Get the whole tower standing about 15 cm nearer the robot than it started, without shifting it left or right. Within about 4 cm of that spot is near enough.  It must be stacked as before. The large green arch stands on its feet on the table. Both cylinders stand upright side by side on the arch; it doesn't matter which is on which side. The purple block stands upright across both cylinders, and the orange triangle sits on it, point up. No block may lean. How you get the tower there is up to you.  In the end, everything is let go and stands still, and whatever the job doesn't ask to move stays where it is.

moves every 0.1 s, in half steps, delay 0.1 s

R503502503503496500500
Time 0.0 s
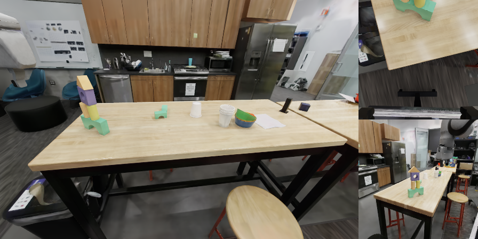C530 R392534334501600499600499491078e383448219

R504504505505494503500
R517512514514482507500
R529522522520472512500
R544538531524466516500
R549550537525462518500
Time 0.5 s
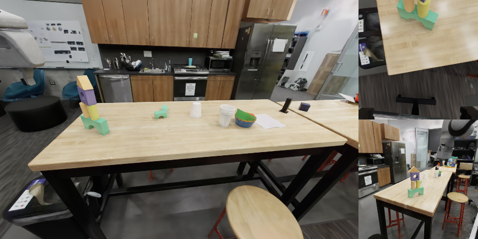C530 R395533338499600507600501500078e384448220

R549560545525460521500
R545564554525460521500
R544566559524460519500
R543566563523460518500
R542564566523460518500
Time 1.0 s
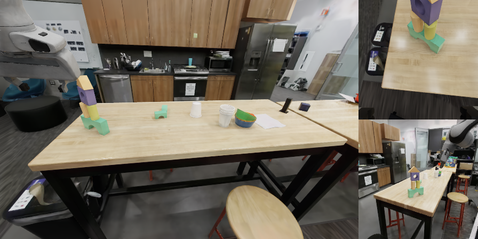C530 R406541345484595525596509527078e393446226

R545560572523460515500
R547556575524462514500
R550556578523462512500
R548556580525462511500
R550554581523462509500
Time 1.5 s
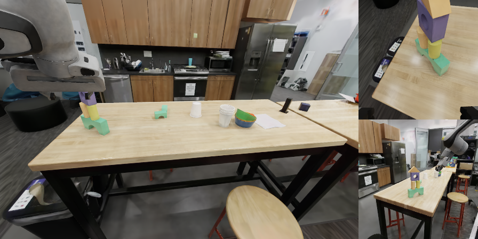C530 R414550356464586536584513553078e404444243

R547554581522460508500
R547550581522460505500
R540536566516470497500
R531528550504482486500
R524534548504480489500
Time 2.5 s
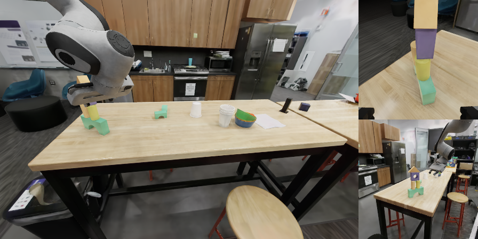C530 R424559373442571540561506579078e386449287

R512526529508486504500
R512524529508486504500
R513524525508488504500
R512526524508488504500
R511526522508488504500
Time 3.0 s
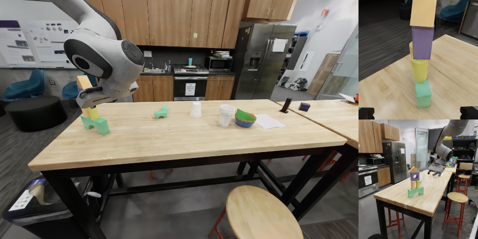C530 R426562377437567538553502585078e385454296

R511526522508488504500
R510522518505492503500
R507520515
R506516510
R502514509
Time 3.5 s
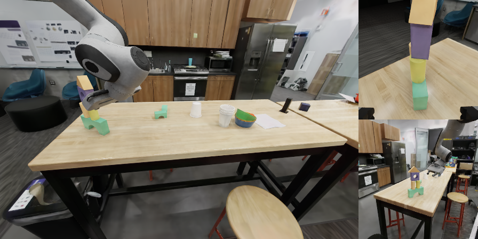C530 R427564379434565537549500587078e386458301

R502512509
R502512509
R504512507
R504512505
R503508503
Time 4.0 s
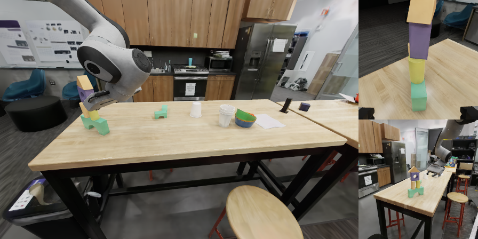C530 R427565379433564538549500587078e386459302

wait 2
R499494498
R499494498
R499494498
R499494498
R499494498
R499494498
R499494498
R499494498
R493496498504502505500
R490496498505502509500
R473500502512504521500
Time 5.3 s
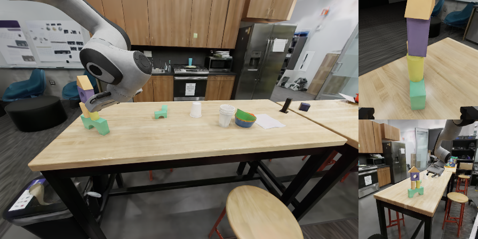C530 R427566380433564537548500587078e386460304

R458504506520506530500
R443510513525508539500
R433514517526508543500
R427516525526508543500
R423518533525508542500
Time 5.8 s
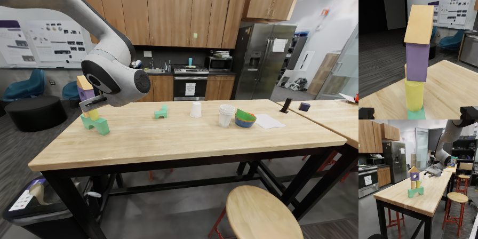C530 R419564384423541548552499585078e390461305

R424522537522508539500
R430524538519506531500
R440524532513504525500
R460522521510504518500
R470520517505502512500
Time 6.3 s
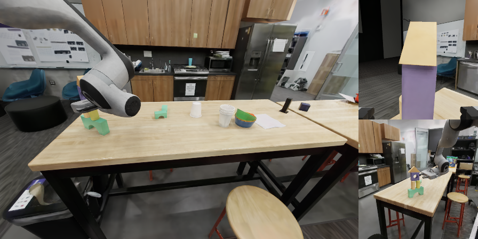C530 R405564392419514556557499582078e391465309

R476518515504502507500
R476516515
R478516514501500504500
R478518514
R480518514500500503500
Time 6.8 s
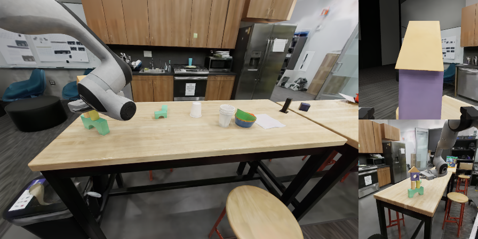C530 R401564394419508558558500581078e391466311

R483520511
R485520513
R485522513
R488522510
R489522509
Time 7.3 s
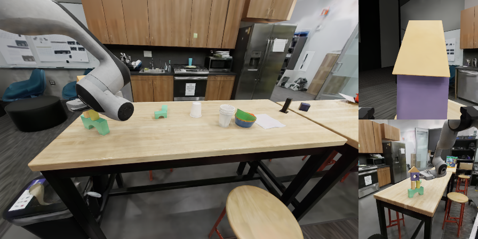C530 R398563396419506558559500581078e391467311

R492524506
R495524507
R495524507
R495524507
R495522507
R497518505
R495510504
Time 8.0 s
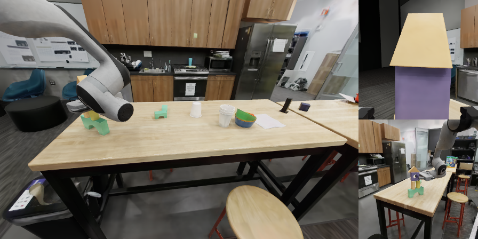C530 R398565396419507558558500581078e390468312

R497504503
hold
R499496498
R500494497
R500496497
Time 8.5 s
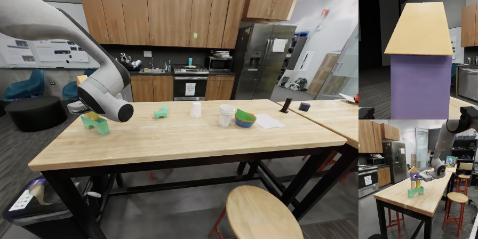C530 R397567397419508558558500582078e390469313

R500496497
R500494497
R500494497
R500494497
R500496497
R500496497501500502495
R500496497501500502495
R500496497501500502494
R500496497501500502494
R500496497501500502494
R500496497501500502494
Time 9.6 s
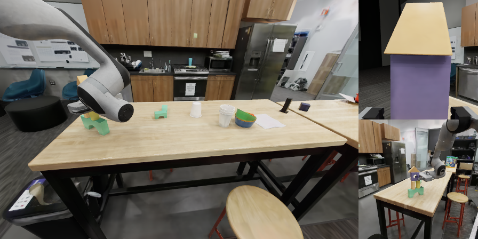C530 R397567397419508558558500581062e390469313

R500496497501500502494
R500496497501500502494
R500496497501500502494
R500498497501500502495
R500498497500500500494
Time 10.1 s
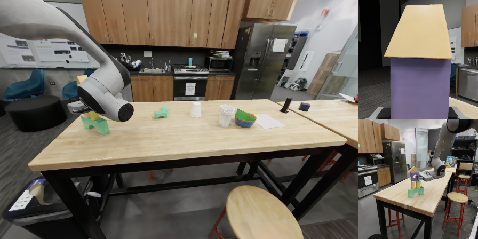C530 R397566397419507558558500582044e390469313

R500500497500500500494
R500500497500500500494
R500500497500500500495
R500500497500500500495
R500500497500500500507
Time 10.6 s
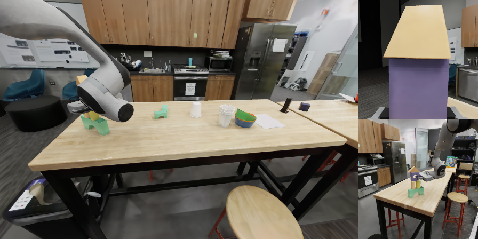C530 R397566397419507558558500582037e390468313

hold
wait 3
R500494500
R500486500
R499482496
R498480491
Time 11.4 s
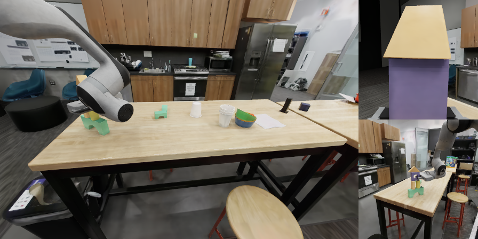C530 R397565397419507558558500581037e390468312

R498486486
R497494481
R496500483
R496506483
R496510485
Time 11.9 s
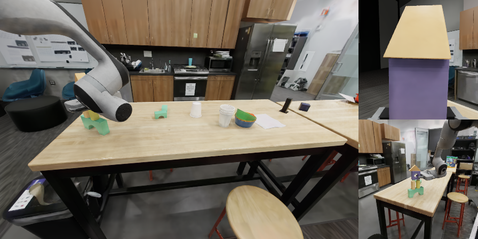C530 R397563395420505559559500581037e390466310

R497508490
R496506493497496497500
R498504494497496497500
R496504495497496497500
R497502497497496497500
R497502497497496497500
hold
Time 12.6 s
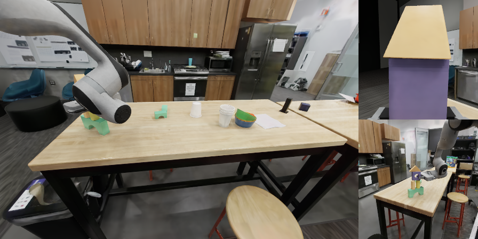C530 R397564394419506559559500581037e390466310

hold
hold
R501504502
R500508503
R500510503
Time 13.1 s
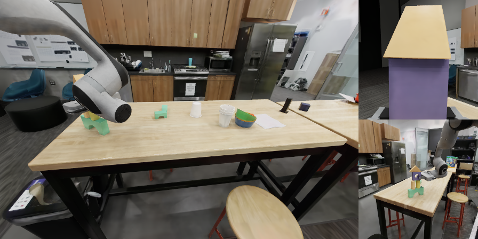C530 R397564393419507558558500581037e390466310

R500514503
R500514503500498500540
R500512503500498500540
R500512503500498500529
R500512503500500500507
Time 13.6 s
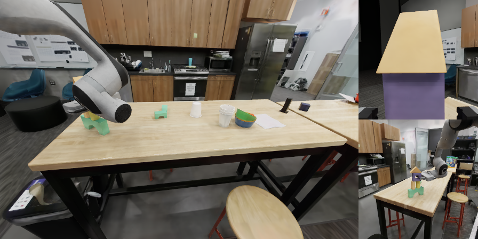C530 R397565393419507558558500581075e390466310

R500512503
R500512503
R500512503
R500512503
R500512503
R506510500499498496500
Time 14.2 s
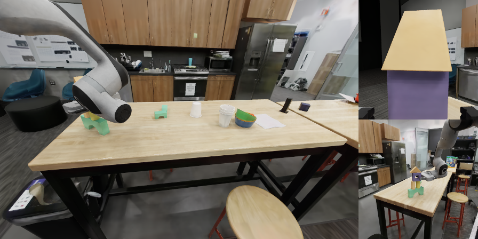C530 R397565393419507558558500581078e390466310

R510506499496496493500
R531506487490492482500
R550506476484488472500
R569514471480486464500
R578520469478486461500
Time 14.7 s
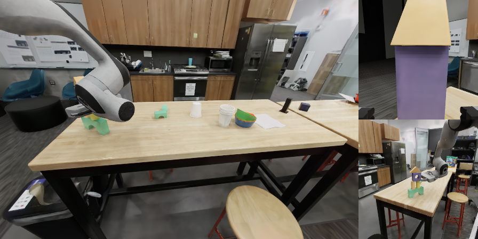C530 R401569390417518553554499584078e391466310

R554510481484492472500
R541524489483492473500
R533544496479488468500
R524568504475486464500
R517584514474484462500
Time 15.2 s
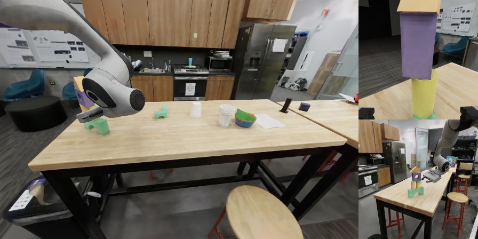C530 R412576385420540545548497588078e391466310

R510566518480490473500
R496564524483492480500
R492558525486494486500
R489554525488496489500
R491542523489498493500
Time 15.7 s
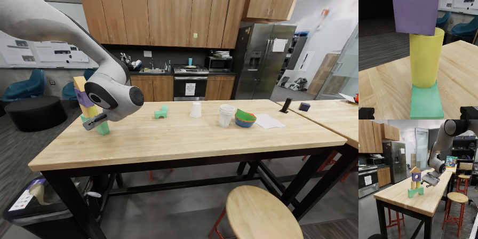C530 R412588386425556536541497591078e388471315

R489532525492502496500
R489524525495504497500
R489518525496504498500
R488516526497506500500
R488514526498506501500
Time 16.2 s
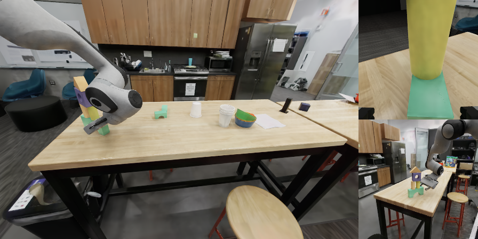C530 R409594387426559532539499592078e386475318

R489514525497506500500
R494510524497506500500
R494510524499508498500
R494508524500508500500
R495506522498508501500
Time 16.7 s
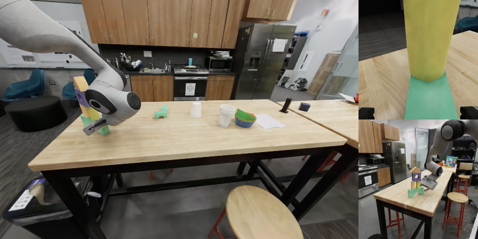C530 R407597388425559532539499592078e386477319

R497504521497506500500
R501502520499506498500
R501500520499506498500
R500500518499506498500
R500500518498506501500
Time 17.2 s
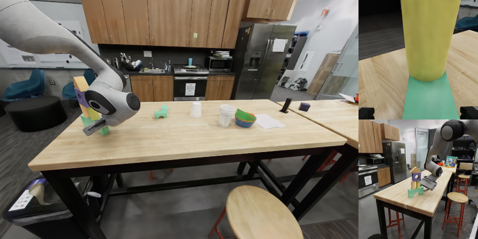C530 R406597389426559532539499592078e386477320

R500500516
R501500510
R501502504
hold
hold
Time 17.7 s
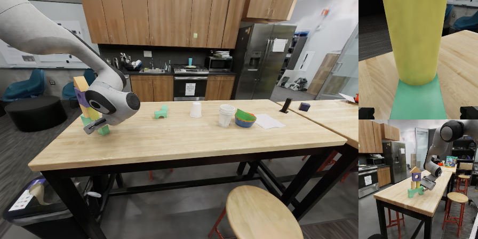C530 R406597391426558533541500591078e385478320

hold
R502496499
hold
hold
hold
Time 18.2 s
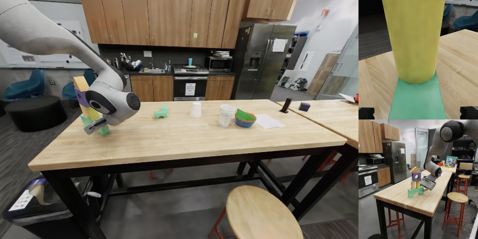C530 R407598391426559534541500591078e385478320

hold
R499498498500500500495
R499498498500500500495
R499498498500500500494
R499498498500500500494
R499498498500500500495
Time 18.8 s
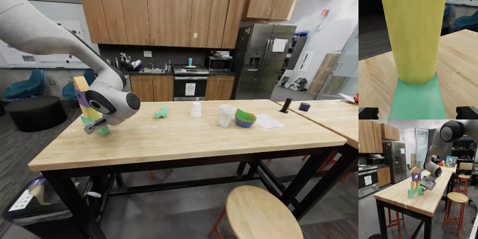C530 R406597391426559533541500591065e385478320

R500498497500500500494
R500498497500500500494
R500498497500500500494
R499498498500500500494
R499498498500500500494
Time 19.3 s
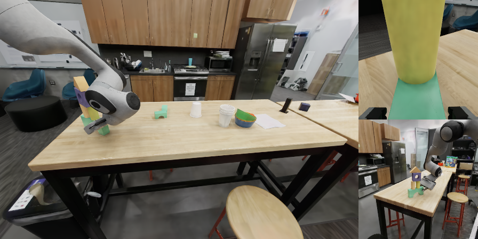C530 R407597391426559533541500591048e385478320

R499498498500500500494
R499498498500500500494
R499498498500500500494
R499498498500500500494
R499498498500500500495
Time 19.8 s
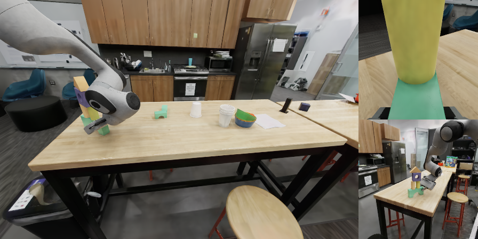C530 R406597391426559533541500591037e385478320

R499498498500500500495
R500498497500500500507
hold
hold
hold
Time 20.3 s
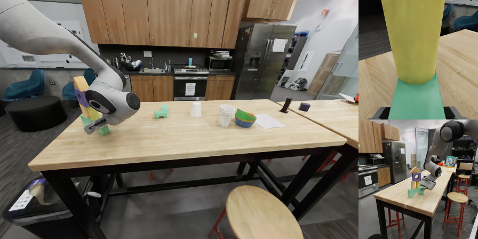C530 R406597391426559533541500591036e385478320

R500496497
R500494497
R500490497
R499486496
R498486486
R498486478
R495488460
R493490445
R491492427
R491492414
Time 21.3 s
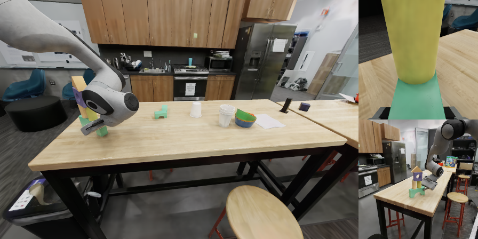C530 R406596386426558534543502590036e385475318

R488490405
R487488401503496497500
R487488404503496497500
R488488411503496497500
R491490430503496497500
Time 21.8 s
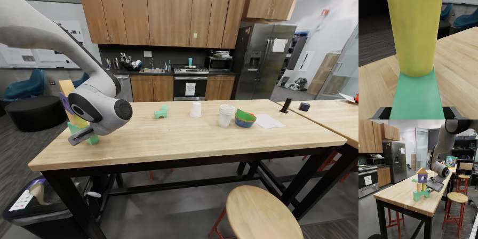C530 R405597370427559534543502590036e386469313

R491492442505494496500
R493494454505494496500
R495496463505494496500
R494496468503494497500
R498496478503494497500
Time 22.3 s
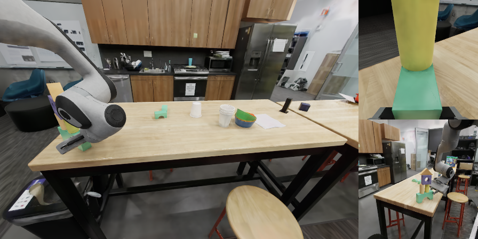C530 R403596360427558535544502590036e387465310

R499498480503494497500
R499502480503494497500
R500504479503494497500
R500506479503494497500
R500508482503494497500
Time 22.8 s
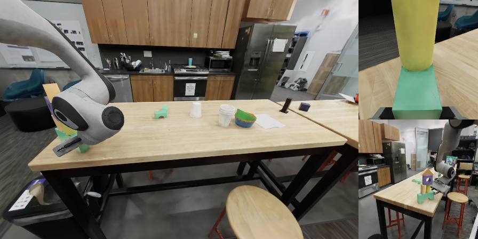C530 R403597358426558535544501590036e387465309

R500510482502494496500
R501510483
R501510483
R501510486
R501510486
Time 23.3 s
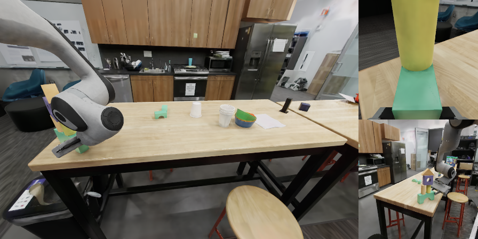C530 R403597357426558535543500590036e387464309

R501510486
R503510487
R501510489
R502510490
R502510490
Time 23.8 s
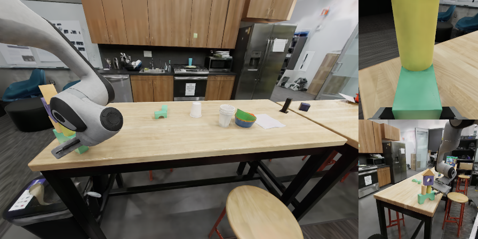C530 R403597357426558535542499591036e387464308

R504510492
R504508492
R504508492
R504508492
R502510493
R502510493
R502508493
R502508493
R502508493
R502508493497500500540
R502508493497500500540
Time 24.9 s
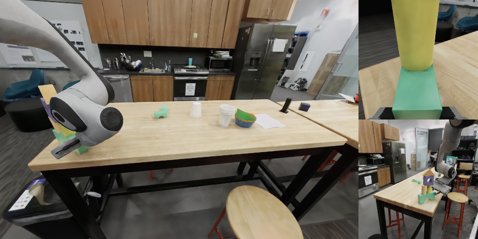C530 R403597356427559534542499591043e387464308

R500504500500500500529
R502500512503500503508
R503496516
R504496517
R504496517
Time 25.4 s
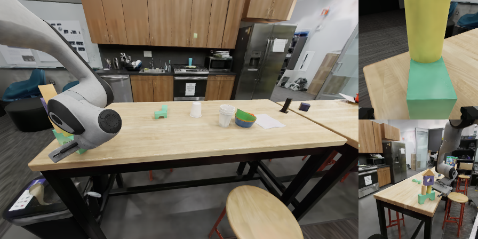C530 R403598354427560533542501591079e387464308

R506494513
R507494505
R523480494
R539466481
R562436471
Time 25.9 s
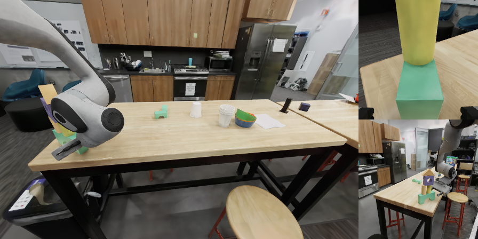C530 R404597355427559533541500591079e389463308

R577406467
R583378465
R580360464503506503500
R557376471501506504500
R533400477502506506500
